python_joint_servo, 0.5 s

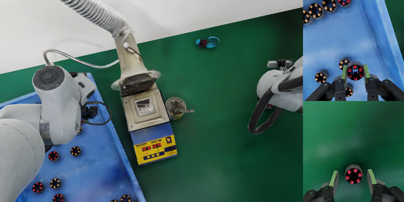R joints -16 29 -5 -126 16 164 -23, 544 -535 21, 17 -3 -99, -20 -98 0, 60. L joints -17 28 3 -114 2 154 -1, 642 160 83, 20 -1 -98, -20 -98 -3, 35. Camera 184 39 893, 49 -14 -86, -28 -96 0
right.servo_j([-0.286, 0.504, -0.093, -2.201, 0.284, 2.860, -0.399])
right.gripper.move(0.060)
left.servo_j([-0.290, 0.497, 0.061, -1.996, 0.029, 2.686, -0.025])
left.gripper.move(0.035)

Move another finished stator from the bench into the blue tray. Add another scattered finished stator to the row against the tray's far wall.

left.servo_j([-0.173, 0.842, -0.030, -1.534, -0.002, 2.547, 0.185])
left.gripper.move(0.000)
